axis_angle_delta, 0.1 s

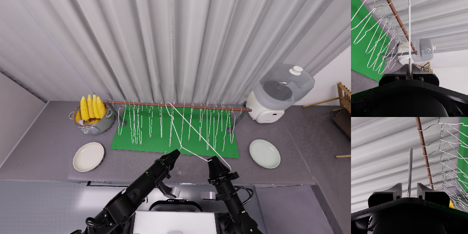R 262 -161 351, 94 33 7, -4 30 -95, 26. L 275 -10 407, 71 -65 -28, 6 -34 94, 2. Camera 150 -9 865, 53 0 -85, 0 -100 0

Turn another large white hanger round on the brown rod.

right position: -0.2 -0.4 0.2; rotation: 0.93 0.37 -0.04 2.6; gripper: 0.0
left position: 0.1 -0.1 -0.1; rotation: 0.78 0.52 -0.34 0.5; gripper: 0.0
